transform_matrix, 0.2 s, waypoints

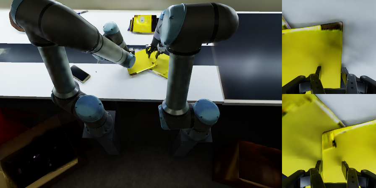R 475 -27 27, -5 22 -97, -20 95 22, 48. L 427 134 19, 8 -21 -98, -37 90 -22, 48. Camera -338 1 970, 49 3 -87, 4 -100 -2
right matrix: -0.978 -0.203 -0.047 0.475 -0.209 0.953 0.220 -0.027 0.000 0.225 -0.974 0.027; gripper: 0.048
left matrix: -0.925 -0.372 0.083 0.427 -0.381 0.901 -0.205 0.134 0.001 -0.222 -0.975 0.019; gripper: 0.048

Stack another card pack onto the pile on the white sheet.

right matrix: -0.978 -0.204 -0.049 0.474 -0.210 0.953 0.221 -0.025 0.001 0.226 -0.974 0.026
left matrix: -0.924 -0.372 0.084 0.428 -0.382 0.901 -0.206 0.131 0.001 -0.222 -0.975 0.019
